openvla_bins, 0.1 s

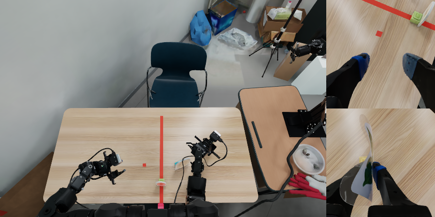R 270 201 1147, 49 1 87, 69 61 -40, 2. L -206 293 1050, 63 12 77, 40 80 -45, 45. Camera 1253, 0 -48 -88

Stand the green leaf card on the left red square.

128 127 126 128 128 128 1 128 128 128 128 128 128 127
